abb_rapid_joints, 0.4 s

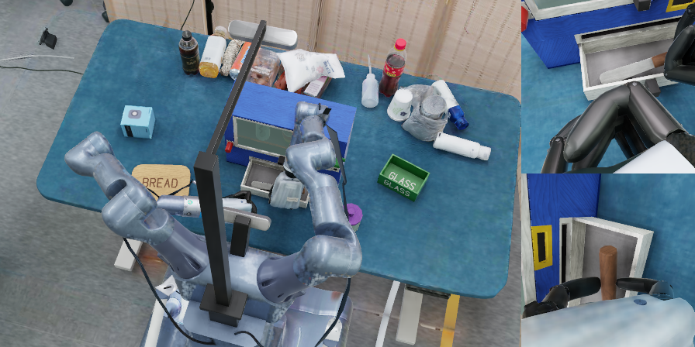R joints 108 -103 -39 -26 -157 86 -6, 350 -56 61, 56 2 -83, -82 -12 -55, 16, tips -1 96 112, -14 114 143, -20 78 90, -37 80 83, -54 81 72. L joints -39 -89 6 -93 113 53 94, 281 62 70, 75 -10 -66, -20 -98 -7, 22, tips -1 96 118, 19 116 148, 19 79 82, 36 83 73, 54 83 67. Camera -562 -215 1787, 47 13 -87, 26 -96 0
T_ROB_R: MoveAbsJ [108.0,-102.6,-38.7,-25.6,-157.2,86.3,-5.8], vmax, fine, tool0;
T_ROB_R: g_MoveTo 16.2;
T_ROB_R: Set_thumb [-0.9,96.0,112.5];
T_ROB_R: Set_index [-14.2,113.6,143.4];
T_ROB_R: Set_middle [-19.5,77.8,90.3];
T_ROB_R: Set_ring [-37.5,79.7,82.6];
T_ROB_R: Set_little [-54.4,81.0,72.0];
T_ROB_L: MoveAbsJ [-39.2,-88.6,6.1,-92.8,113.4,52.5,93.5], vmax, fine, tool0;
T_ROB_L: g_MoveTo 22.1;
T_ROB_L: Set_thumb [-1.0,96.3,118.5];
T_ROB_L: Set_index [18.5,115.9,148.4];
T_ROB_L: Set_middle [18.8,79.2,82.3];
T_ROB_L: Set_ring [35.8,83.2,73.3];
T_ROB_L: Set_little [54.3,83.4,67.0];

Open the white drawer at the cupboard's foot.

T_ROB_R: MoveAbsJ [108.4,-102.8,-38.8,-25.5,-157.6,86.3,-5.7], vmax, fine, tool0;
T_ROB_R: g_MoveTo 27.0;
T_ROB_R: Set_thumb [-1.0,95.9,113.1];
T_ROB_R: Set_index [-14.4,115.2,144.1];
T_ROB_L: MoveAbsJ [-39.1,-88.4,6.2,-93.0,113.3,52.3,93.4], vmax, fine, tool0;
T_ROB_L: g_MoveTo 28.8;
T_ROB_L: Set_thumb [-1.2,96.6,117.8];
T_ROB_L: Set_index [18.5,115.3,148.2];
T_ROB_L: Set_ring [35.8,83.1,73.3];
